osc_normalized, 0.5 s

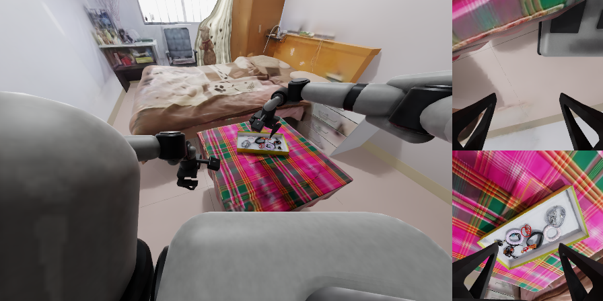R 558 -129 137, 0 1 -100, 60 80 1, 89. L 334 181 80, -4 -1 -100, -100 -1 4, 89. Base. Camera 68 57 535, 68 -1 -73, 0 -100 1

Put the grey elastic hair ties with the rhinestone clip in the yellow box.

[0.000, -0.023, 0.014, -0.007, 0.004, -0.008, -1.00, 0.000, 0.000, 0.000, 0.000, 0.000, 0.000, -0.98, 0.000, 0.000, 0.000]
